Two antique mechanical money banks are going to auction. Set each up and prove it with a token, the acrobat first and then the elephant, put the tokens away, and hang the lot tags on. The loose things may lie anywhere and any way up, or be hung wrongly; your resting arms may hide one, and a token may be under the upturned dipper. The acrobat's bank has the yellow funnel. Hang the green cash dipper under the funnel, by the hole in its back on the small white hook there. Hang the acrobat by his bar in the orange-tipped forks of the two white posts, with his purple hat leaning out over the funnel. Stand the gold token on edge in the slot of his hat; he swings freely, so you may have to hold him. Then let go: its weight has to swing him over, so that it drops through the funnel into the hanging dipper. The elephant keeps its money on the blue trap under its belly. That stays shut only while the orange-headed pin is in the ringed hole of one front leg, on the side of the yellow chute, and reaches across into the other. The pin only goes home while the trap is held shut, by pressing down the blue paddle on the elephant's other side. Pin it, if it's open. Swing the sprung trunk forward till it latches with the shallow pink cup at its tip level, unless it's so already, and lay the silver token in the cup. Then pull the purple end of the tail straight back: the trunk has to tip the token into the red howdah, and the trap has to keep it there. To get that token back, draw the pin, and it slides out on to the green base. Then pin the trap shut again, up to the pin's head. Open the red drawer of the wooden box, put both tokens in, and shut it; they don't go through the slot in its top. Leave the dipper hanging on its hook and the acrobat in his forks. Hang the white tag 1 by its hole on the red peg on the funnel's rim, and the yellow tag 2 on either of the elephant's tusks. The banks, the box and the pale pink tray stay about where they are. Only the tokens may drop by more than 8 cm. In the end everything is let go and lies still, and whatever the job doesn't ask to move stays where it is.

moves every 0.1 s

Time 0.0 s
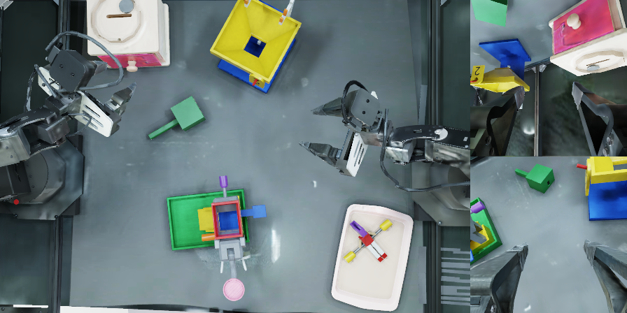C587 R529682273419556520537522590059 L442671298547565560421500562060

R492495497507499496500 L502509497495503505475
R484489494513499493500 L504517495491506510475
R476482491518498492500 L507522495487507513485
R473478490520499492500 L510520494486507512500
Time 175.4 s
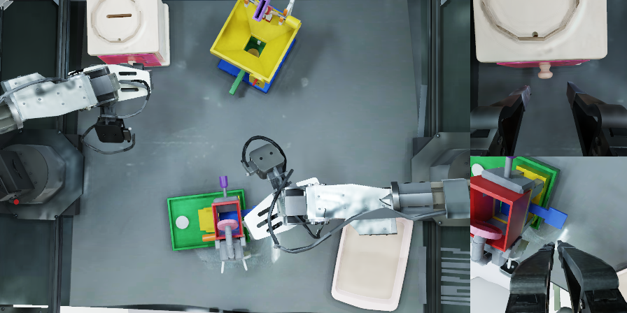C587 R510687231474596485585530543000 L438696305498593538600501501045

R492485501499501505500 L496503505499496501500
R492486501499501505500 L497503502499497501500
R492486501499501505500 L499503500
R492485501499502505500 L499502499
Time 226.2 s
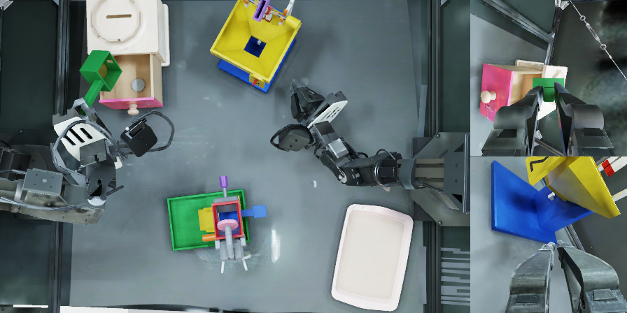C587 R525702302452524584543423547000 L425673286469553579483415550011

R503500500 L503512505506501524490
R504501500 L508509500506501525490
R503501500 L512507499506501524490
R503501500 L514507498506501524490
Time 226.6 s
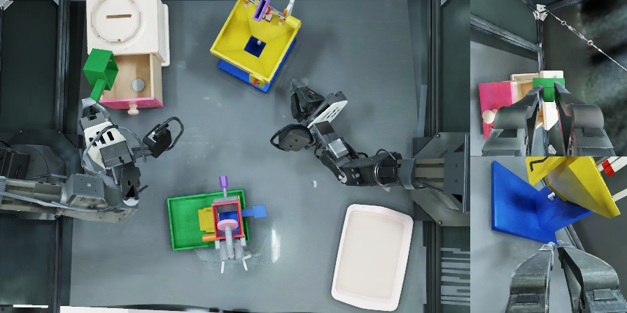C587 R525702302452524584543423547000 L427675286457537582508411545011

R503501500 L514508498506500523490
R503501500 L514509498506500523490
R503501500 L513509498506501523490
R503501500 L512508498506501524490
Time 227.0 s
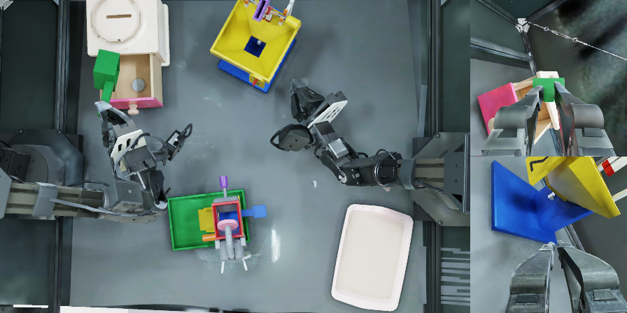C587 R525702302452524584543423547000 L432677286449520584532414540011

R503501500 L512508498506501524490
R503501500 L509506499504501515490
L508506499504500514490
L507506499504500514490
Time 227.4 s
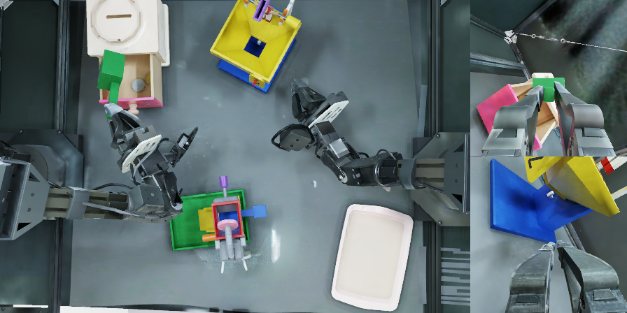C587 R526703302452524584543423547000 L435678285447506584549421536011

L507507499504500515490
L507507499504501515490
L507507499504500516490
L507506499504500516490
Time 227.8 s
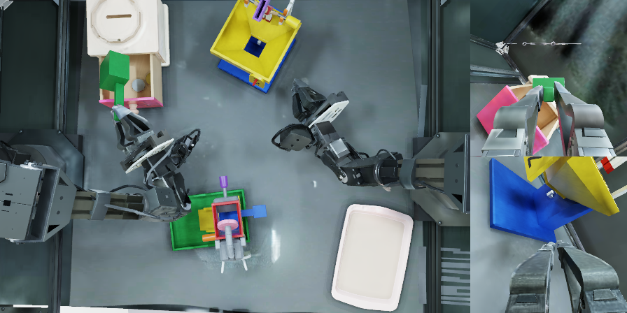C587 R526703302452524584543423547000 L438679284447494584562429533011

L504505499503500511490
L501505500502501506490
L500504500501501503490
L499504500
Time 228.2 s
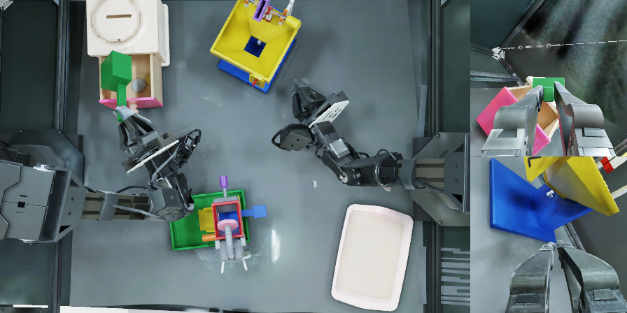C587 R526703302452524584543423547000 L439679284447489584565432532011

L499504500
L499504500
L499504500
L499504500
L499504500
L499503500
L499503500
L499503500
L499503500
L499503500
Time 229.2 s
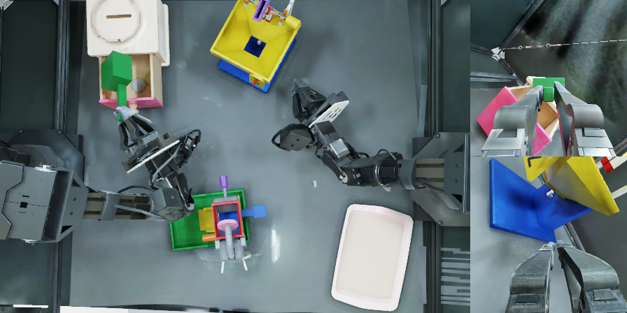C587 R526703302452524584543423547000 L439680284448489584566432532011

L499503500
L499502500
hold
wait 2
L495499501498500493490
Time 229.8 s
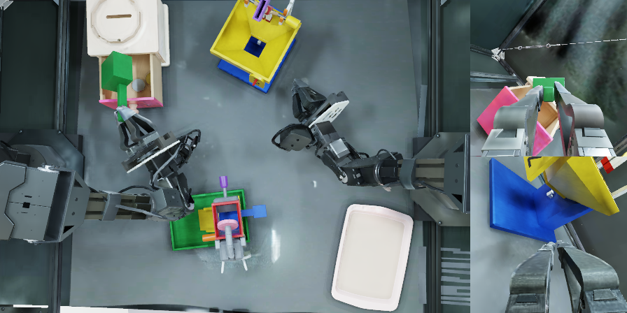C587 R526703302452524584543423547000 L439680284448489585566432532012

L491498502497500485490
L488495502496500479490
L487495502495500477490
L486495502495500477490
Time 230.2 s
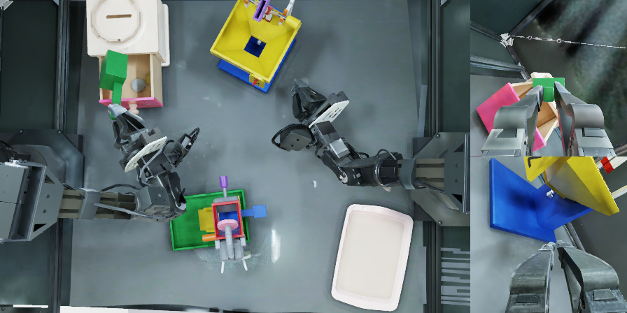C587 R526703302452524584543423547000 L436679285447502585552422534012

L487495502494500477490
L487495502495499478490
L487495502495499478490
L486492500495500477490
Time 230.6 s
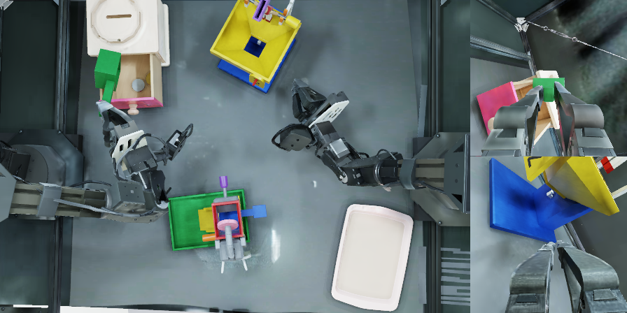C587 R526703302452524584543423547000 L431677286451523584527412540012

L485489499496500477490
L480479493498501477490
L475472488499502477490
L475466482501503478490
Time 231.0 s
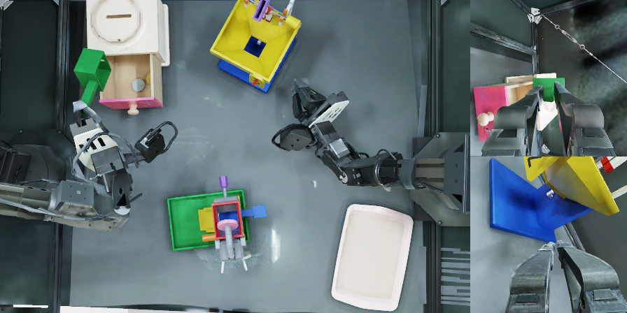C587 R526703302452524584543423547000 L423669284460538584502409542012

L477464480503502479490
L489474484503501479490
L499485488502501479490
L509496492500501479490
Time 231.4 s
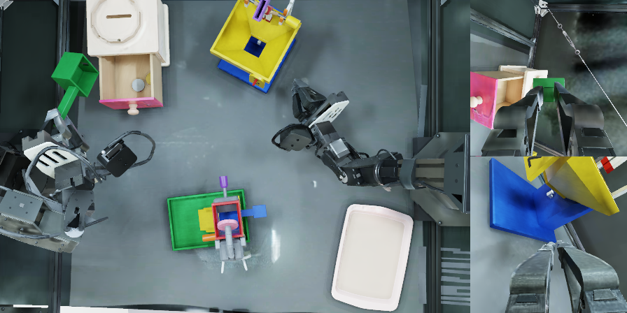C587 R526703302452524584543423547000 L419661279471543585481410539012

L516501493499501478490
L523504494498501477490
L527506495498501477490
L531508496498502476490
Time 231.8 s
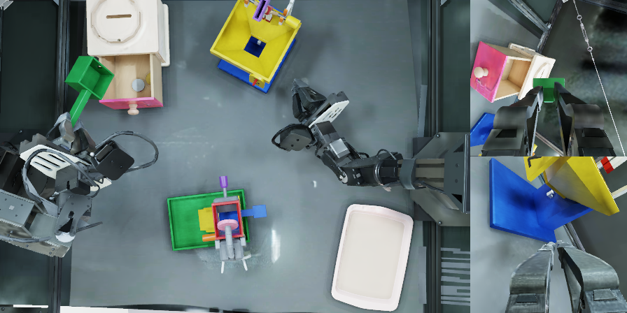C587 R526703302452524584543423547000 L425663278485551585456420540012

L532509496497502476490
L534510496498501477490
L534511498498501477490
L536512499498501477490
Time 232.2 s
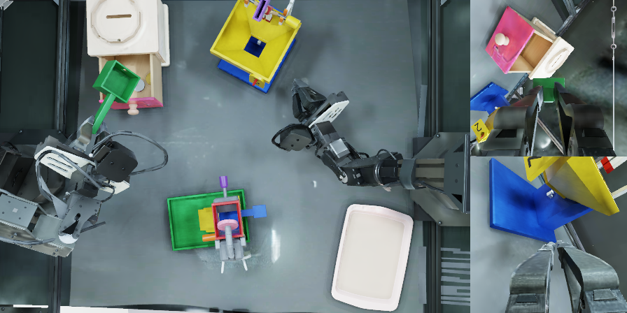C587 R526703302452524584543423547000 L435667277501555583435437543012

L536513501498500477490
L537515503499500478490
L537518503499500479490
L538521504498501481490
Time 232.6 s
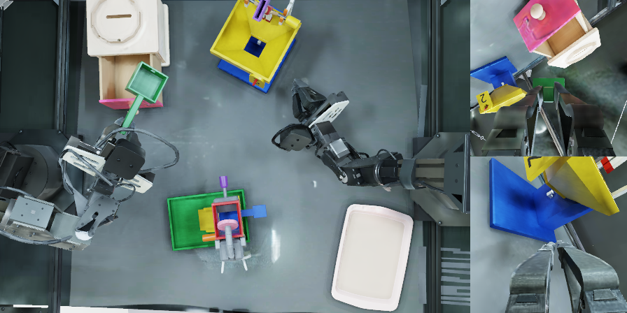C587 R526703302452524584543423547000 L446671277514555582421456543011

L538522504497502482490
L530518504498502486490
L529520505498501489490
L530524506497501490490
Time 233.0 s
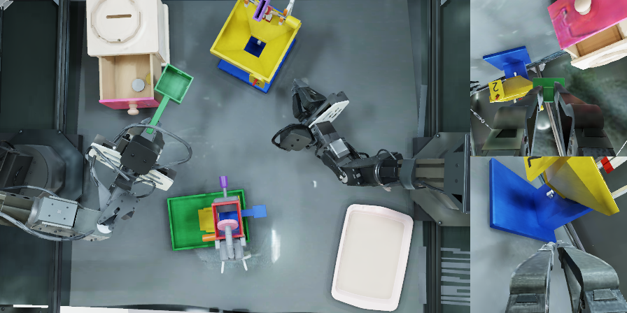C587 R526703302452524584543423547000 L458679278527554580414475545012

L533526507496501489490
L534527508496501491490
L534528508496501493490
L535528509496501493490
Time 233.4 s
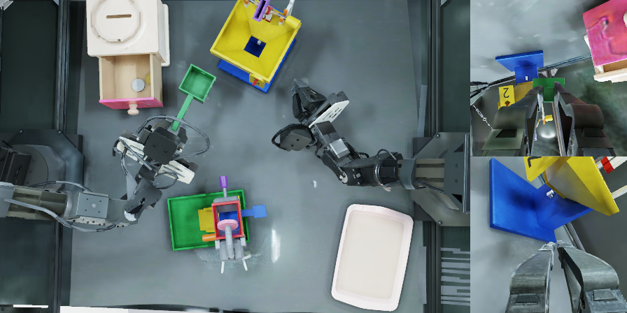C587 R526703302452524584543423547000 L468689281533554577413486547012

L525518507497501495490
L525517507497501496490
L527518507497500495490
L528519508497500495490
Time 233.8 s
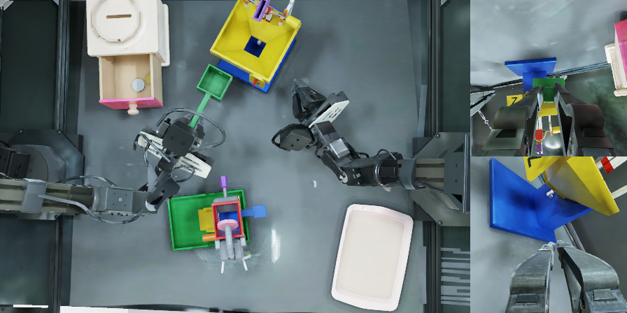C587 R526703302452524584543423547000 L476697283536555575412492547011

L525516507498500496490
L518509504499501497490
L516506505499500497490
L515506506
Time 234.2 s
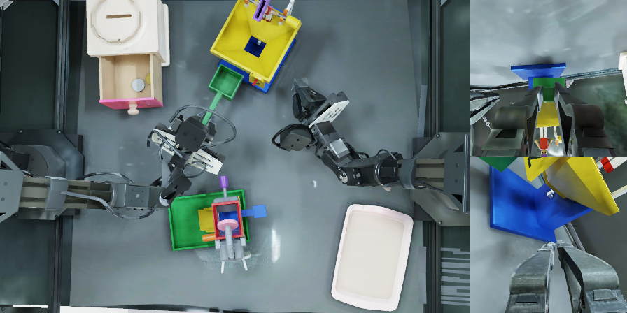C587 R526703302452524584543423547000 L481701285537555574412495548011

L514505508499500498490
L513503506
L511502506499500497490
L511502504499500497490
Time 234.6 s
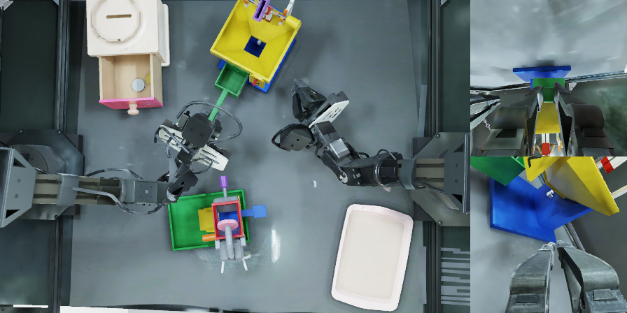C587 R526703302452524584543423547000 L483704286538555574412496548011

L511502505
L511502505
L509501505
L507499503
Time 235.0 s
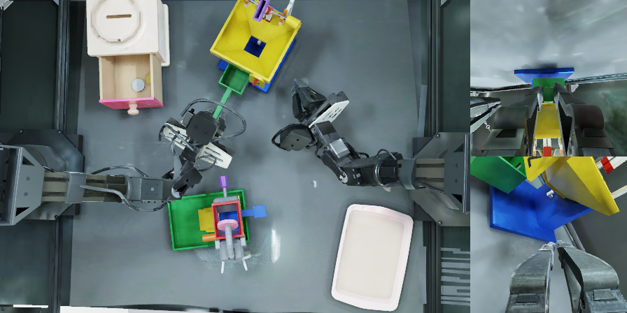C587 R526703302452524584543423547000 L485705287538555574412497548011

L506497502
L505497501
L505497501
L505497501
L505497501
L505497501
L505497501
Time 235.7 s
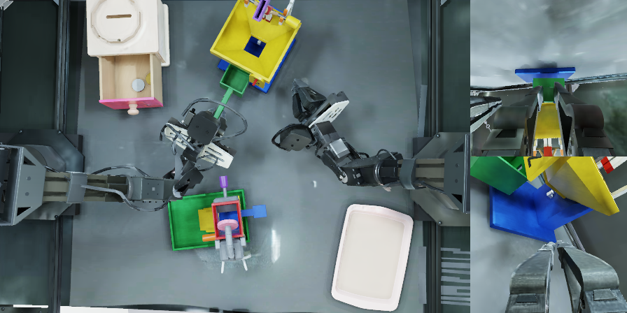C587 R526703302452524584543423547000 L486705287539555574412497548011

L503498502
L502498501
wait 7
L502500505
L505500510
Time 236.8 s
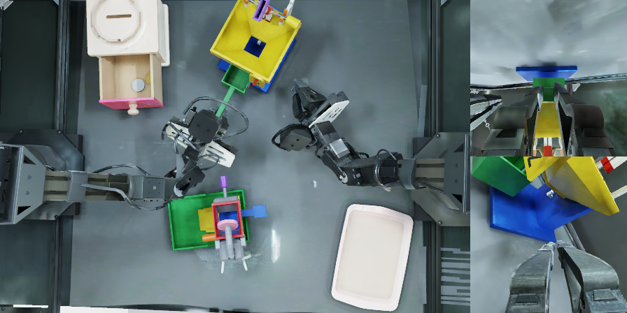C587 R526703302452524584543423547000 L487704288539555574412498548011

L508500514
L509500515501501499490
L509500514
L509500514
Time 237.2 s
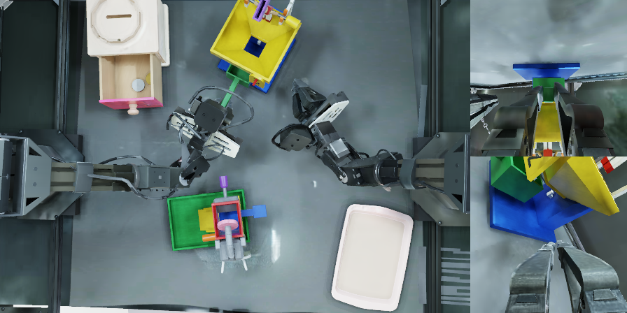C587 R526703302452524584543423547000 L490704293540555574412499548011

L509500513
L507500511
L506500509
L505499505
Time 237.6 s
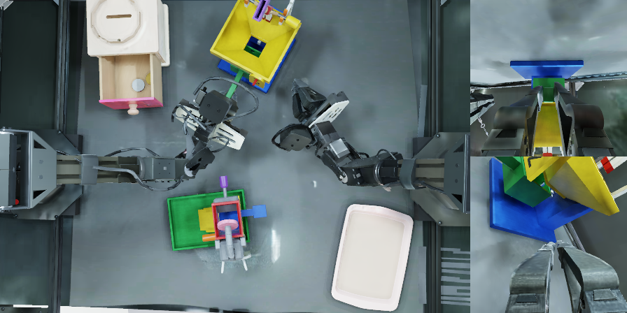C587 R526703302452524584543423547000 L492705297540554574412499548011

L504500505
L505499506
L506499507
L505499507
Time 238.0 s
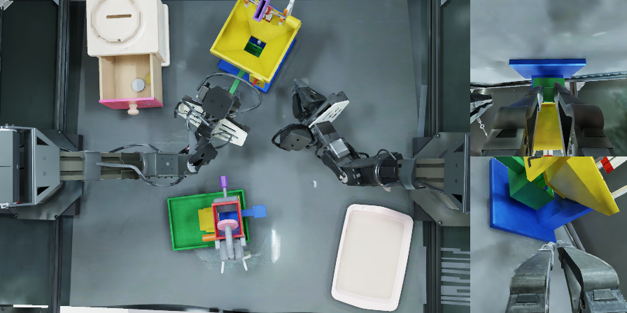C587 R526703302452524584543423547000 L493705299540554574412499548011

L503499505
L502499502
hold
hold
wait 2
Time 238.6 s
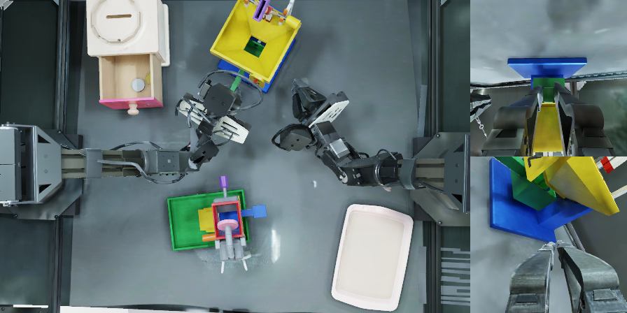C587 R526703302452524584543423547000 L494705300540554574412499548011

hold
hold
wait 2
L501499499501501499490
hold
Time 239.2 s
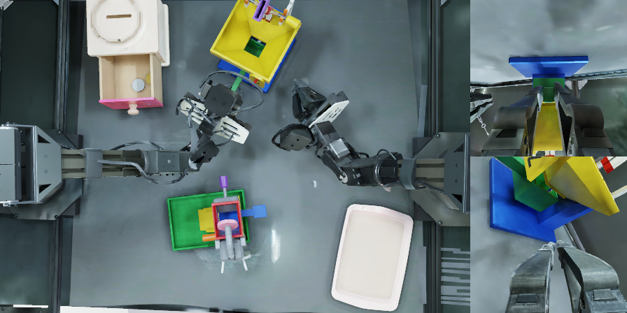C587 R526703302452524584543423547000 L494704300541554574413499549011

hold
L498502499
L498502499
L498502499
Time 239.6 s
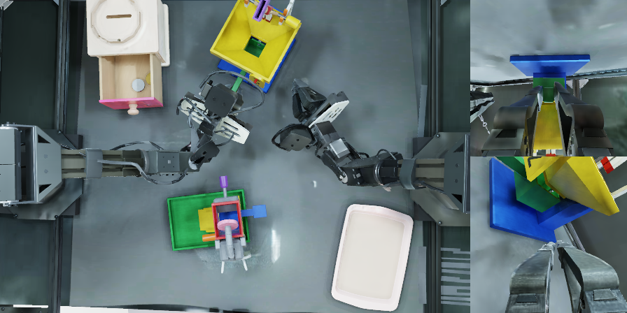C587 R526703302452524584543423547000 L495704300541553574413499549011

L498502499
L498501499
L498501499
L498502499
L498502499
L498502499
L498502499
L497502500
L498502499
L497501500
L497502500
L498502500
L497503499
L498502499
L498502500
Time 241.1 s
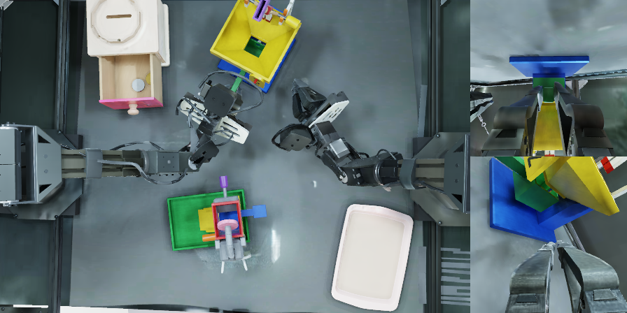C587 R526703302452524584543423547000 L494704300541553574413499549011

L498501499
L498501500
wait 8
L501500502501500500490
L503500504
L504500506
